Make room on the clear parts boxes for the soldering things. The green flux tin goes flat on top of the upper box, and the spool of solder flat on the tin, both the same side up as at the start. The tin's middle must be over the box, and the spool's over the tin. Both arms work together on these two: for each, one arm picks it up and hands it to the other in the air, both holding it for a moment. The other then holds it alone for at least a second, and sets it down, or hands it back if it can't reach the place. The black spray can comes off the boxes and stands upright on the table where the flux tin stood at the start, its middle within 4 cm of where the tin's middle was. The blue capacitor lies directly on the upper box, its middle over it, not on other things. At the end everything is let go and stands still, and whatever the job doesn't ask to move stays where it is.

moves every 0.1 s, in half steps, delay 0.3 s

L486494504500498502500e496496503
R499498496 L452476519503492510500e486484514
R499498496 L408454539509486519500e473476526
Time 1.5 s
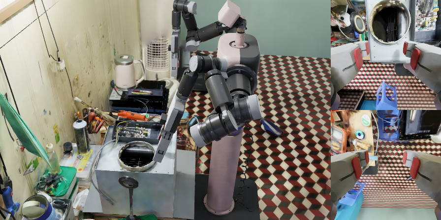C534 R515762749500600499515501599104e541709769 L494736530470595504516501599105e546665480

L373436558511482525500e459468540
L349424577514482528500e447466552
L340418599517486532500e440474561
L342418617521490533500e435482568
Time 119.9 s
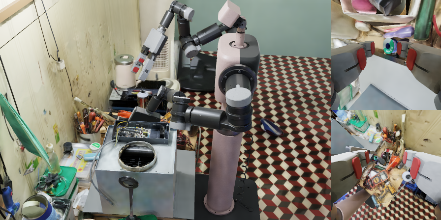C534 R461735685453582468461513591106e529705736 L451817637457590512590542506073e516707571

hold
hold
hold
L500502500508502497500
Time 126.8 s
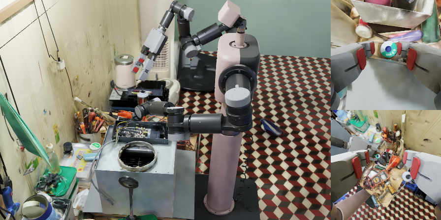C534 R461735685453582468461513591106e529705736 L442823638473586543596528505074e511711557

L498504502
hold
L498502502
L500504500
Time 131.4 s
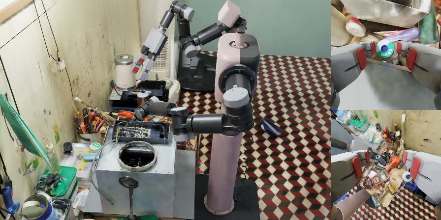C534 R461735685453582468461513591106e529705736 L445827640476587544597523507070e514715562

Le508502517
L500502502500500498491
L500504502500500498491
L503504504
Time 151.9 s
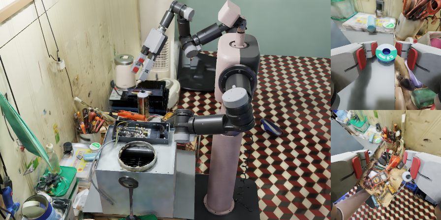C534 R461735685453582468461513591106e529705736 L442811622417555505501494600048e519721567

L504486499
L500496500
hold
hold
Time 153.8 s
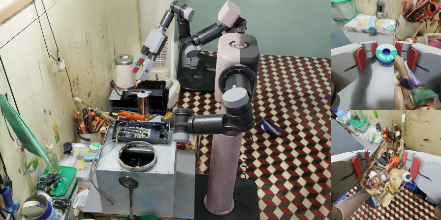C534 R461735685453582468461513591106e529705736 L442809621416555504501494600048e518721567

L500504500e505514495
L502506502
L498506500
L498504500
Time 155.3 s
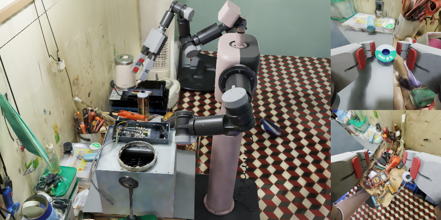C534 R461735685453582468461513591106e529705736 L441810622416554505501493600068e519723566

hold
L502498500
L506498499
L506500499
L504500499
L504498499
L506498499
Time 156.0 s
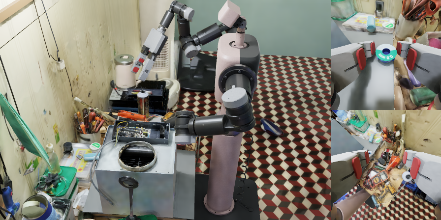C534 R461735685453582468461513591106e529705736 L442810622416554505501493600068e519723566

L506500499
L504500501
L504500501
L506500499
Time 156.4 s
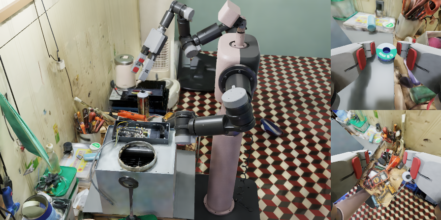C534 R461735685453582468461513591106e529705736 L443810622416555505501493600068e519723566

L506498499
L504500499
hold
hold
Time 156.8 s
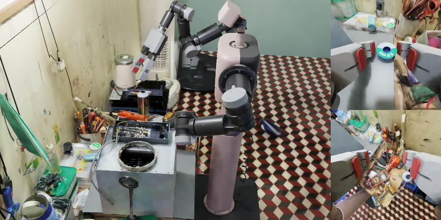C534 R461735685453582468461513591106e529705736 L444810622416555505501493600068e519723566

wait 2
L502500500500500500490
L502500500500500500490
L500500500498500500505
hold
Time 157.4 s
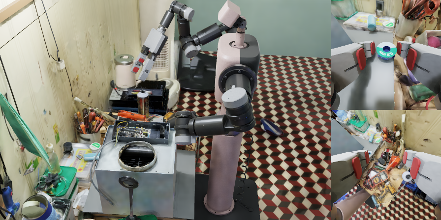C534 R461735685453582468461513591106e529705736 L444811622417555505501493600059e519723566

hold
hold
hold
hold
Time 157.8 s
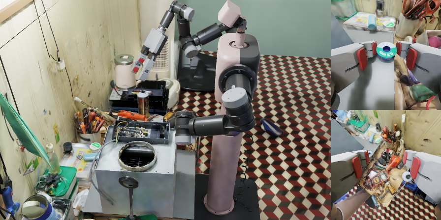C534 R461735685453582468461513591106e529705736 L444811622417555505501493600060e519723566

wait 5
L500498500500500500488
L500500500500500500488
L498500500500500500508
hold
hold
L502500500500500500505
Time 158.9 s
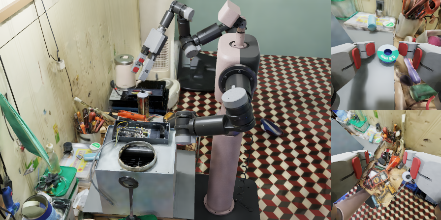C534 R461735685453582468461513591106e529705736 L444811622416555505501494600046e519723566

hold
hold
hold
hold
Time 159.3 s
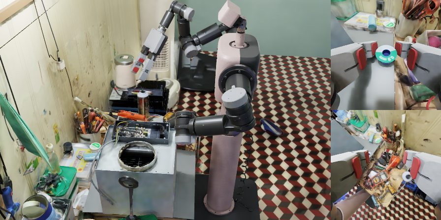C534 R461735685453582468461513591106e529705736 L444810621416555504501494600046e519723566

hold
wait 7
L500500500500500500526
L500500500500500500526
L500500500500500500508
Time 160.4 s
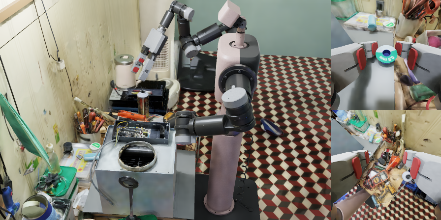C534 R461735685453582468461513591106e529705736 L444810622416555504501494600046e519723566

hold
hold
hold
hold
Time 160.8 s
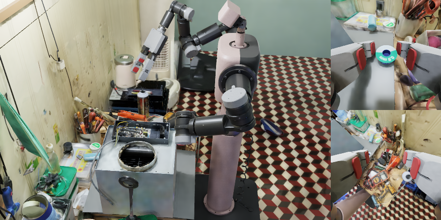C534 R461735685453582468461513591106e529705736 L444810622416555505501494600069e519721567

hold
Le496476517
Le493452535
L498496500e498446543
L496496499e503454538
L493496491
L494498487
L496502488
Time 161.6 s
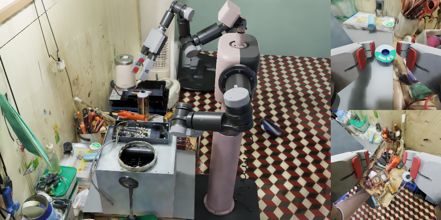C534 R461735685453582468461513591106e529705736 L445810623417555505502493600069e519716571

L497500492
L497500494
hold
hold
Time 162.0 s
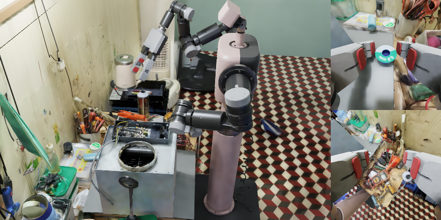C534 R461735685453582468461513591106e529705736 L444810622416555505501493600069e519714573

hold
hold
hold
hold
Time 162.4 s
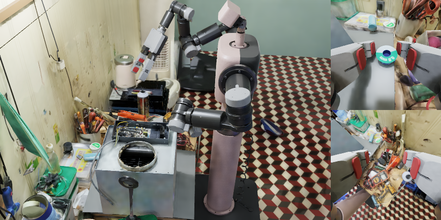C534 R461735685453582468461513591106e529705736 L444810621416555504501494600069e519713574

L506500501
L510500501
L510500501e500524484
L510500501e499532478
L512506500
L508502499
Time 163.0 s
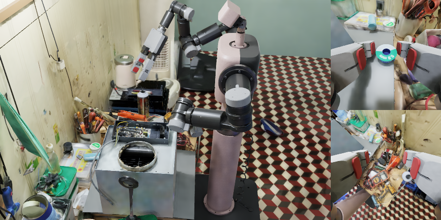C534 R461735685453582468461513591106e529705736 L446810622416555505502494600069e519714573

L508502501
L508502501e504528483
L506500499e503532479
L507506495
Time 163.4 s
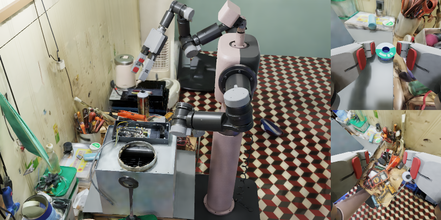C534 R461735685453582468461513591106e529705736 L447810622416555504501494600069e519717571

L504502499
hold
L504500501
L504500501e505520489
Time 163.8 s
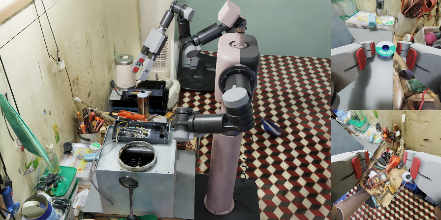C534 R461735685453582468461513591106e529705736 L449810622417555505502494600069e520721569

L504500499e506522487
L508504499
L506502499
L504500499
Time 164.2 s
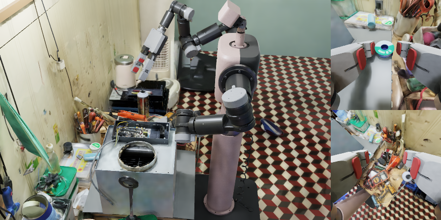C534 R461735685453582468461513591106e529705736 L450810622417555505501493600069e520722568

L504500499
L504500501
Le505512495
Le503510494
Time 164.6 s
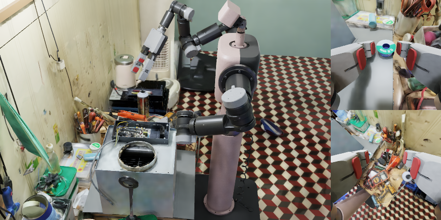C534 R461735685453582468461513591106e529705736 L450810622416555505501494600069e521724567

hold
hold
hold
hold
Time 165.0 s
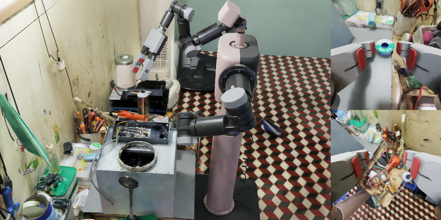C534 R461735685453582468461513591106e529705736 L451810623417555505502493600069e521725567

hold
L500502498500500500476
L497500496500500500476
L497500494
L500500498500500500508
hold
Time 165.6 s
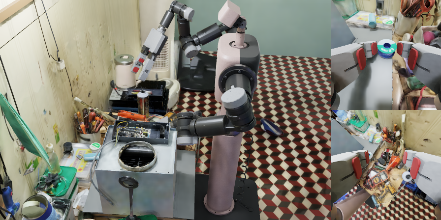C534 R461735685453582468461513591106e529705736 L451810622417555505502493600035e521725566

L500500500500500500507
hold
hold
hold
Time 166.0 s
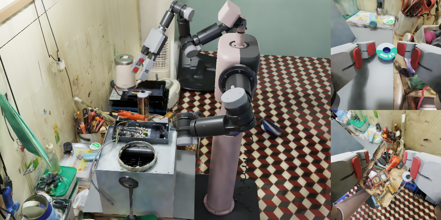C534 R461735685453582468461513591106e529705736 L451811622417555505501494600049e521725566

hold
hold
hold
hold
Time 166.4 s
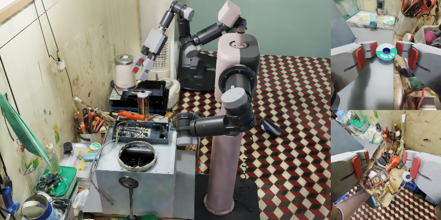C534 R461735685453582468461513591106e529705736 L451811621416555505501494600048e521725566

hold
L500498500
L500494500
L500492500
L500488500
L500492500
hold
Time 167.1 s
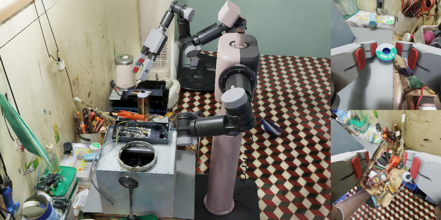C534 R461735685453582468461513591106e529705736 L451810622417555505501493600047e520724566

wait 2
L492496501500502500500e493492495
L478484503495510497500e473470481
L465462507489522493500e450440462
L457434510487530494500e440412448
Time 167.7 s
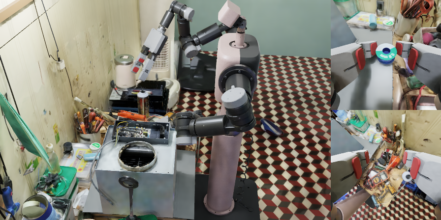C534 R461735685453582468461513591106e529705736 L451809622417555505502493600047e518721564

L464408515487534496500e443390437
L478388519490538497500e456378431
L501378524492538499500e472376429
L517380524494536501500e489388435
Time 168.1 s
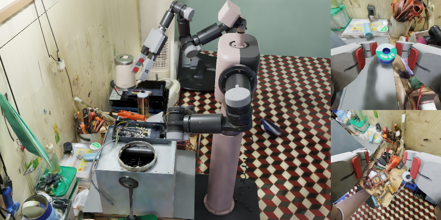C534 R461735685453582468461513591106e529705736 L444796624422561517524503597047e509705555

L525402523496530503500e501412445
L516436510498516502500e504448467
L506476503500506502500e502480488
L500496500
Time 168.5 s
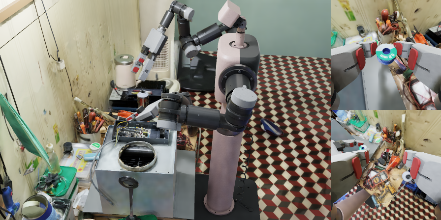C534 R461735685453582468461513591106e529705736 L447773629429562534549508587047e504685543

hold
hold
hold
R507504493498498498475
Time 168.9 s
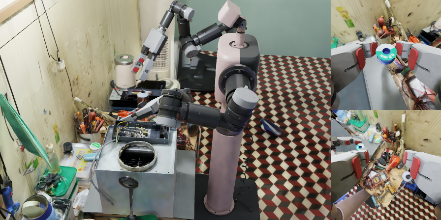C534 R461735685453582468461513591106e529705736 L448770630430562536552508585047e505680540

R514510486497496496475
R516510486499496496500
R514508486499498496500
R511508488497498496500
R511508490497498496500
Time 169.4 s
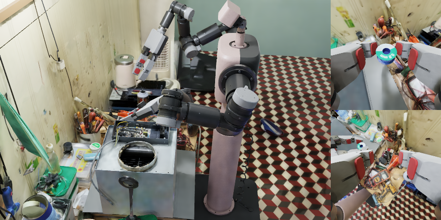C534 R464736683455582466460515590081e529705735 L448770630430562536552508585047e505680540

R511506492499498496500
R509504491
R509504491498498498500
R509506493497498496500
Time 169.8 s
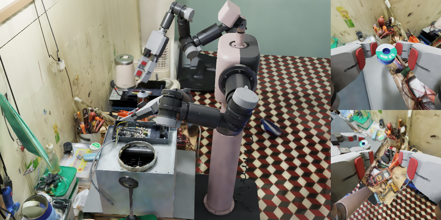C534 R466738680458583464459517589081e529706734 L448770630430562536552508585047e505680540

R507506495
R505504495
R505504495500498498500
R505502495e499496506
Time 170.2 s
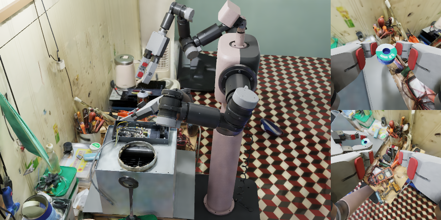C534 R468739679460584463458519589081e529706734 L448770630430562536552508585047e505680540

R503502495
R502502500
R504502497500498498500
R504502497
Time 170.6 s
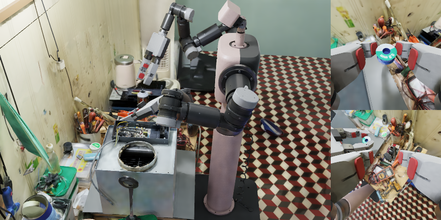C534 R469740678461584463458519588081e529707734 L448770630430562536552508585047e505680540

R504502497
R504502497
R502502498500500498500
R501502496
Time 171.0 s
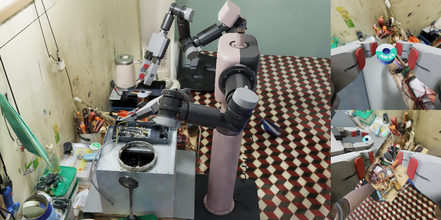C534 R470740678462584462457520588081e529706734 L448770630430562536552508585047e505680540

R504502497
R504502497
R504502497498498498500
R504502497
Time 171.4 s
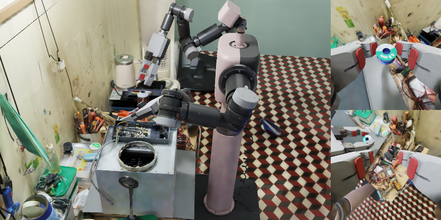C534 R470740677462585462457520588081e529707734 L448770630430562536552508585047e505680540

R502502498
R502502498
hold
hold
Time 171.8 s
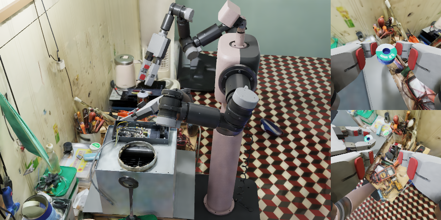C534 R471741676463585461456521587081e529707734 L448770630430562536552508585047e505680540

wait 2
L503492522496508503500e503490510
L515476577487530510500e509472535
L530458631477552521500e521454562
L546450659472564530500e531446580
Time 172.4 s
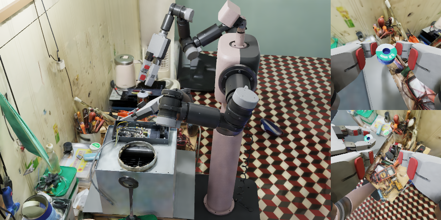C534 R471741676464585461456521587081e529707734 L448770631431562537553509584047e506678543

L558450658470564532500e539448581
L558460627474554530500e540458569
L541476579484534518500e528474541
L516490528493514509500e510490515
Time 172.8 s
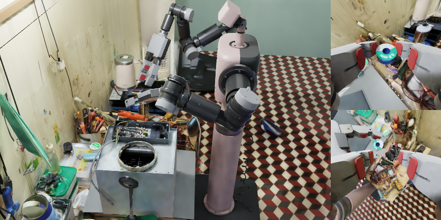C534 R471741676464585461456521587081e529707734 L458760664440559554580537548047e510670554

L503498504
hold
hold
hold
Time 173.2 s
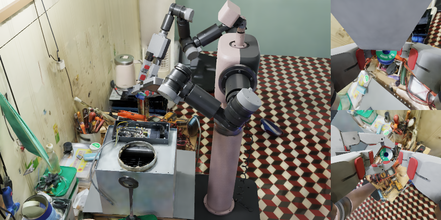C534 R471741676464585461456521587081e529707734 L464757674444558560583547531047e514665561

R497512496
R497522494
R497526494
R495526495
R495526493
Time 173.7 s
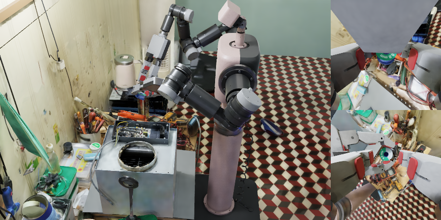C534 R471743675464585461457522587081e530709734 L464757674444558560583547531047e514665561

R495524491
R493522493
R493520493
R495518493
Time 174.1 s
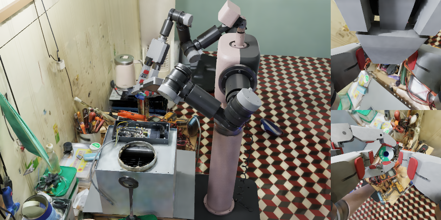C534 R470748673463584461456522587081e531713733 L464757674444558560583547531047e514665561

R497514494
R495514495
R495514495
R497512494
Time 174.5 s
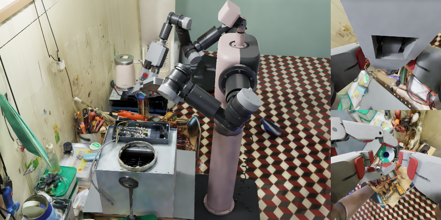C534 R469752672464584461456522587081e531715733 L464757674444558560583547531047e514665561

R495510495e499498510
R495508497e499498510
R496510501
R497508496
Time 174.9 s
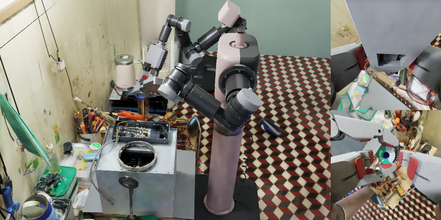C534 R467755670464584461456522587081e532716733 L464757674444558560583547531047e514665561

R497506496
R498506498
R498506498
R500504498
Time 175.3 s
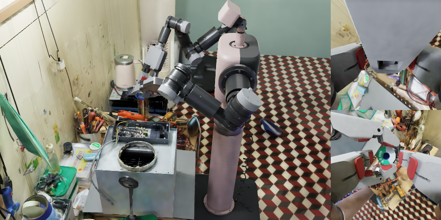C534 R467756670464585461456522587081e532717734 L464757674444558560583547531047e514665561

R500504498
R498504498
R498504498e497494510
R498504498e498494512
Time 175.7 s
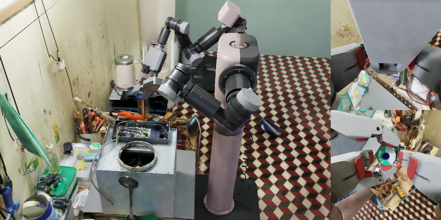C534 R466757670464585461456521587081e532717734 L464757674444558560583547531047e514665561

R498506502
R498504500
R498504498
R500504498
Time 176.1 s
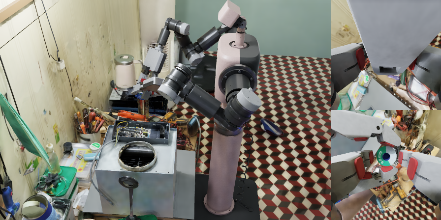C534 R466758669464585461456521587081e532717735 L464757674444558560583547531047e514665561

R500504498
R498504498
R498504498
hold
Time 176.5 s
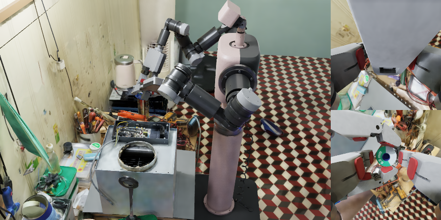C534 R466759669464585461456521587081e532717735 L464757674444558560583547531047e514665561

hold
hold
hold
R500500500500500500481
